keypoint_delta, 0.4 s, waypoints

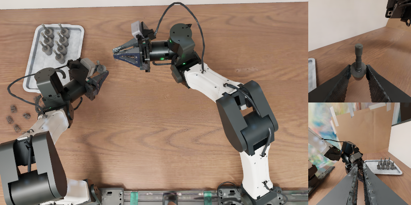R -125 642 371, -99 -5 -9, -10 13 99, 15. L -198 755 372, 62 32 71, 76 -1 -65, 26. Camera 895, -3 94 33, 100 3 0

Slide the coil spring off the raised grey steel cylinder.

R495536489497480545503509520 L414511512420497565422496527
